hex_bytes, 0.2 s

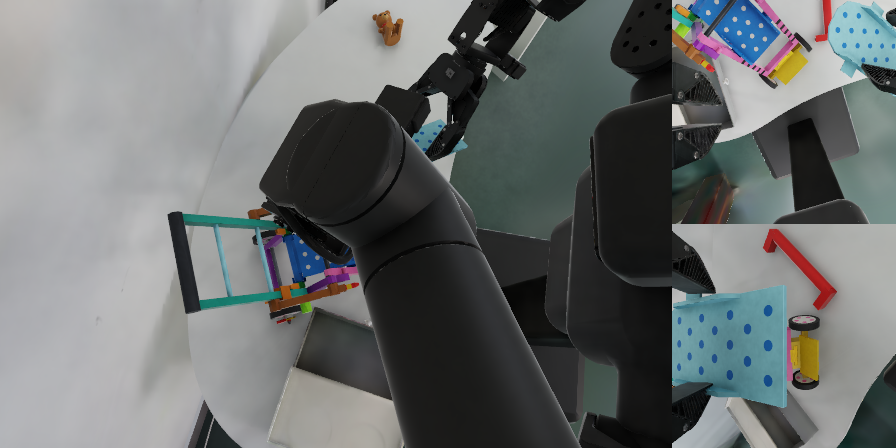R 135 715 313, -46 70 -55, 48 -32 -82, 80. L 72 567 108, 36 93 -6, 80 -34 -49, 18. Camera 963, 0 97 24, 100 0 0

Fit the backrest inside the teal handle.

7728998507AA80C7BFA458038018027FE802802D6A
